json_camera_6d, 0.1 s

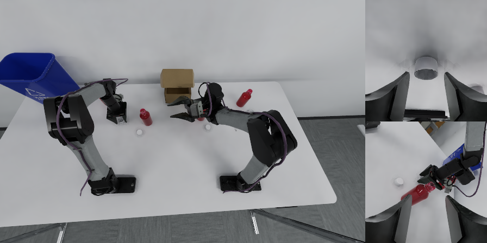R -50 -48 588, -93 31 -20, -23 -91 -35, 51. L -374 -5 777, -3 48 88, 98 -14 11, 52. Camera 728, 3 -44 -90
{"right": {"position": [-0.050, -0.048, 0.588], "rotation": [0.284, 0.278, -0.918, -0.228, -0.910, -0.346], "gripper": 0.051}, "left": {"position": [-0.374, -0.005, 0.777], "rotation": [-0.174, -0.865, 0.470, 0.984, -0.140, 0.107], "gripper": 0.052}}

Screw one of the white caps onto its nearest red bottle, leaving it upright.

{"right": {"position": [-0.050, -0.048, 0.588], "rotation": [0.284, 0.278, -0.918, -0.228, -0.910, -0.346], "gripper": 0.050}, "left": {"position": [-0.375, -0.007, 0.785], "rotation": [-0.207, -0.872, 0.443, 0.978, -0.172, 0.118], "gripper": 0.040}}
